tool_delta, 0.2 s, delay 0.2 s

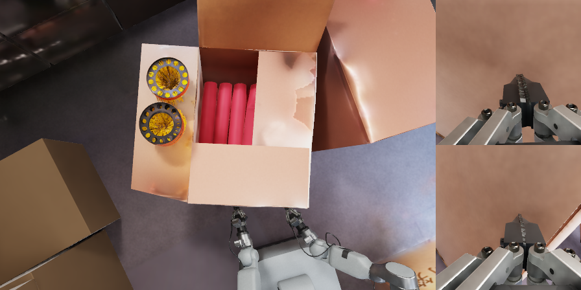R 366 1384 -213, -51 34 79, 72 -33 61, 0. L 98 1384 -208, -20 39 90, 85 -40 35, 0. Camera 1794, 0 100 8, 100 0 0

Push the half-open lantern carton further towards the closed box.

R506502505502500500500 L510504509500500500500
